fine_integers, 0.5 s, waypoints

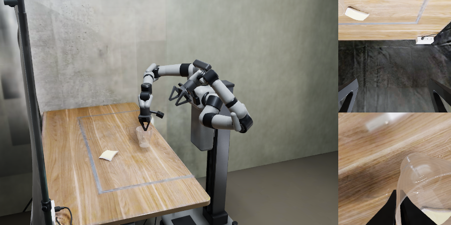R 409 22 121, 1 5 -100, 43 90 5, 5. L 320 250 351, 77 0 -64, 1 100 2, 90. Base. Camera 889 1672 849, -33 -88 -34, -93 36 0
40919,2202,12130,6921,30608,751,458,32026,24955,35124,175,22596,146,8952,0,0,0

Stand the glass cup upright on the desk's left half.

40937,3791,10007,6825,30619,810,0,32025,24959,35135,182,22602,138,8937,-6,-10,1
